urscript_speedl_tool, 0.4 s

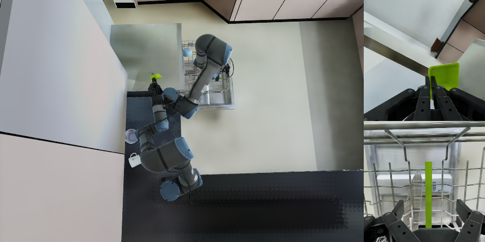R 311 1858 800, 0 100 0, 4 0 -100, 87. L -172 1251 511, -18 2 98, 49 87 8, 4. Camera 2418, 0 98 20, 100 0 0

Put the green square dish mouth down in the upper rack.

speedl(in_tool([-0.036, -0.051, -0.054, -0.03, -0.09, -0.13]), a=5) # right
rq_move(0) # right
speedl(in_tool([0.000, 0.000, 0.000, 0.00, 0.00, 0.00]), a=5) # left
rq_move(255) # left
